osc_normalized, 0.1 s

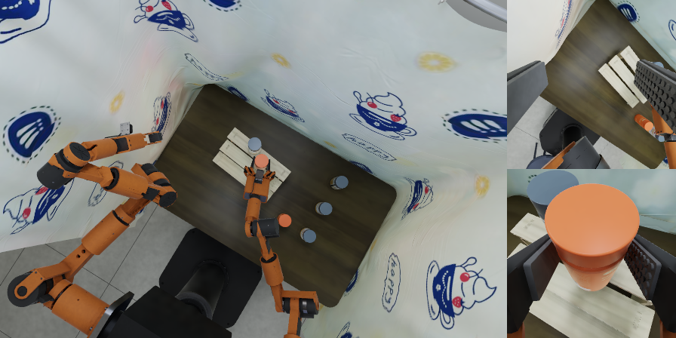R 610 64 219, 71 27 -65, 34 -94 -3, 50. L 460 371 533, 31 2 -95, 63 -76 18, 73. Camera 457 7 1520, 9 5 -100, 51 -86 0

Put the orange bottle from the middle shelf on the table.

[0.113, -0.365, 0.004, -0.005, -0.012, -0.076, -0.05, 0.000, 0.000, 0.000, 0.000, 0.000, 0.000, -1.00]
